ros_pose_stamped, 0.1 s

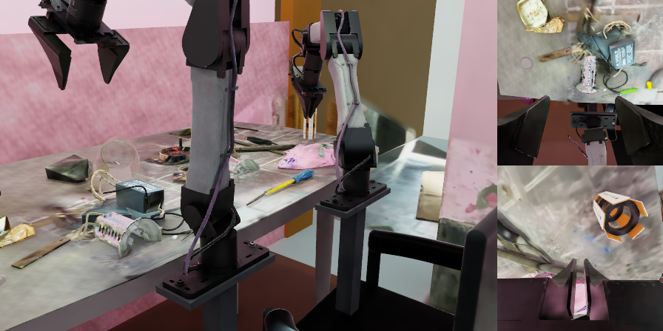R 358 -556 99, 33 -16 -93, -48 -87 -2, 10. L 274 281 309, 49 2 -87, 1 -100 -2, 87. Camera -558 813 443, 62 -73 -30, -76 -65 0
right_pose: {position: {x: 0.3576, y: -0.5556, z: 0.0989}, orientation: {x: 0.951, y: -0.248, z: 0.181, w: 0.035}}
right_gripper: {position: 0.0098}
left_pose: {position: {x: 0.2739, y: 0.2806, z: 0.3091}, orientation: {x: -0.968, y: -0.002, z: -0.252, w: 0.009}}
left_gripper: {position: 0.0870}

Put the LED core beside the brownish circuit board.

right_pose: {position: {x: 0.3532, y: -0.5910, z: 0.1403}, orientation: {x: 0.924, y: -0.262, z: 0.268, w: 0.072}}
right_gripper: {position: 0.0533}
left_pose: {position: {x: 0.2738, y: 0.2805, z: 0.3093}, orientation: {x: -0.968, y: -0.002, z: -0.252, w: 0.009}}
